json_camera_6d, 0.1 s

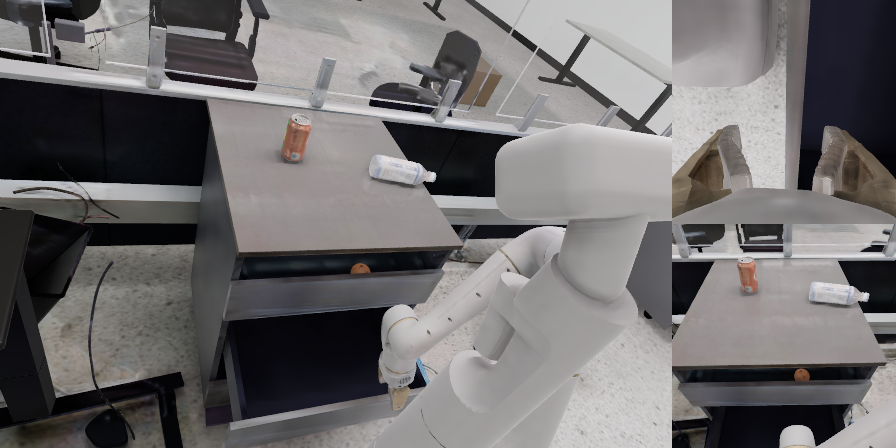R 144 446 1169, -6 77 64, -33 -62 71, 67. Camera 700, 29 -71 -64
{"arm": {"position": [0.144, 0.446, 1.169], "rotation": [-0.941, 0.170, -0.292, -0.332, -0.619, 0.711], "gripper": 0.067}}

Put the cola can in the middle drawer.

{"arm": {"position": [0.145, 0.432, 1.163], "rotation": [-0.938, 0.182, -0.294, -0.340, -0.630, 0.698], "gripper": 0.067}}
